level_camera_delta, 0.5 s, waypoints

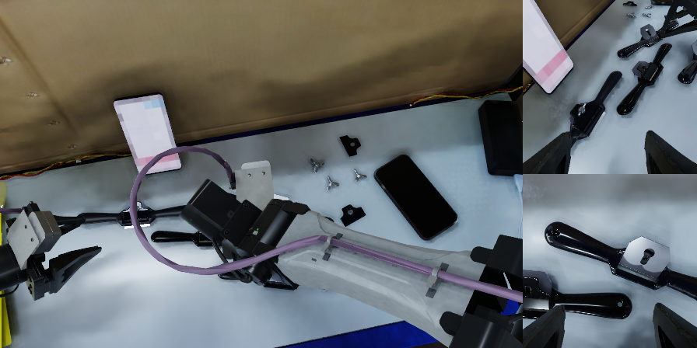R -6 668 222, -2 88 48, 99 -5 12, 58. L -262 629 185, 74 44 51, 57 -1 -82, 49. Camera 739, 0 91 42, 100 0 0

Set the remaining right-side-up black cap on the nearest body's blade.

R670514527490456503495 L500500500500500500501
